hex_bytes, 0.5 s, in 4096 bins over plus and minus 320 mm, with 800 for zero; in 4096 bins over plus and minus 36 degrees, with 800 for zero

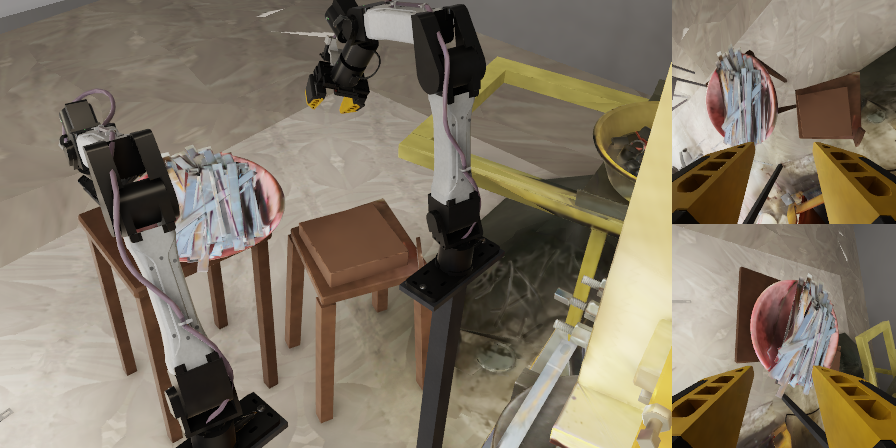R -404 856 1170, 2 76 66, 70 -48 53, 58. L -15 809 1381, -37 90 25, 92 32 24, 57. Camera 1651, 0 63 77, 100 0 0

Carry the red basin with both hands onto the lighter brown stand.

8B665FA465E78A770D65985D7E1B59B4A88189365A
